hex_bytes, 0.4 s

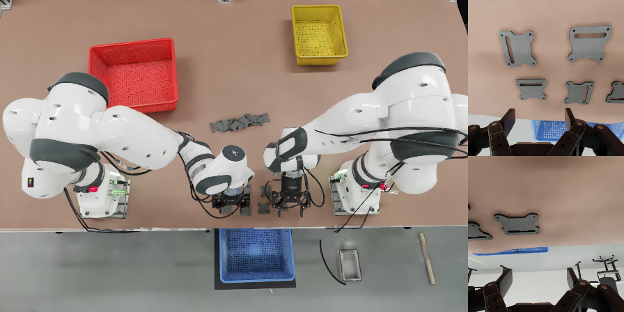R 220 1070 92, 3 58 -82, 100 -3 1, 79. L -14 1084 113, -4 92 -39, 100 5 1, 74. Camera 1128, 0 95 30, 100 0 0

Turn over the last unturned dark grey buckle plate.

8067F88038088048181467CB8AC80B803BC481526B
